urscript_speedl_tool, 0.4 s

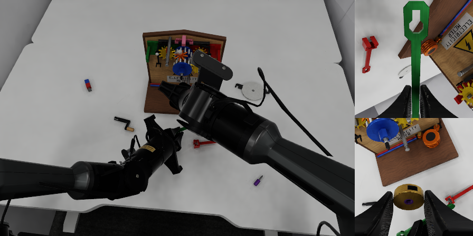R 27 472 321, -5 79 61, 87 33 -36, 30. L -3 568 286, 42 55 72, -45 -56 70, 7. Camera 702, 0 87 50, 100 0 0

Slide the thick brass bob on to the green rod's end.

speedl(in_tool([-0.001, 0.001, 0.001, 0.00, 0.00, -0.01]), a=5) # right
rq_move(255) # right
speedl(in_tool([0.022, 0.045, -0.051, -0.46, 0.10, -0.40]), a=5) # left
rq_move(255) # left
